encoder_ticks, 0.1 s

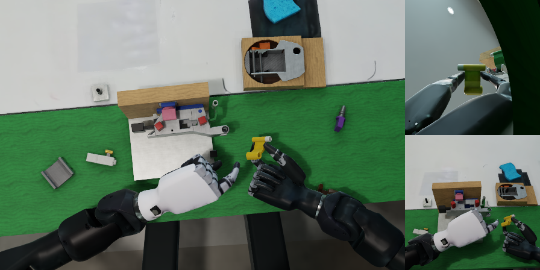R joints -23 -42 51 -7 160 11 -8, 425 -100 95, 71 45 54, 10 69 -71, 23, tips 6 96 172, 8 139 186, -6 94 121, -25 98 124, -43 98 120. L joints -40 37 -62 -13 78 7 27, 386 -27 141, 56 -63 -53, -13 -71 70, 36, tips 5 114 164, 5 172 168, 14 113 108, 34 116 106, 51 119 104. Camera 306 23 1218, 13 -1 -99, -5 -100 0
1784,1568,2632,1970,3864,2170,1962,23,6,96,172,8,139,186,-6,94,121,-25,98,124,-43,98,120,1598,2465,1347,1902,2934,2124,2350,36,5,114,164,5,172,168,14,113,108,34,116,106,51,119,104

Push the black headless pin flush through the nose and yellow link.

1784,1568,2632,1970,3864,2170,1962,0,7,96,172,8,139,186,-6,94,121,-25,98,124,-43,98,120,1630,2524,1397,1845,2980,2121,2318,43,5,114,164,5,172,168,14,113,108,34,116,106,51,119,104
